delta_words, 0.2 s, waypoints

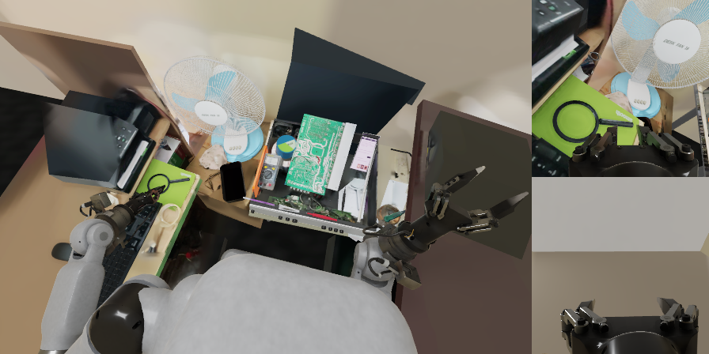R 382 408 151, 42 -84 35, 88 28 -38, 88. L -376 907 317, 27 66 70, 90 -43 6, 26. Camera 1028, 0 93 37, 100 0 0

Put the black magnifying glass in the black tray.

L right 7 down 4 away 6 tipnear 4 ccw 7 tipright 5 close 1
